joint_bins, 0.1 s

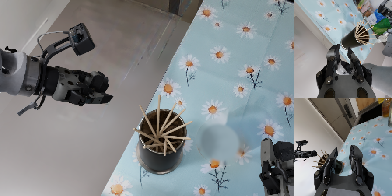R joints -84 -72 92 -131 -33 8 40, 477 -159 219, 88 47 -2, 39 -74 -55, 37. L joints 60 -39 -84 -113 0 -3 -72, 442 195 193, 42 -69 -59, -60 -70 38, 21. Camera 229 -10 757, 39 19 -90, 43 -90 0

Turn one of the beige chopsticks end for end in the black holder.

129 120 124 129 130 127 122 77 113 123 139 135 126 132 122 43
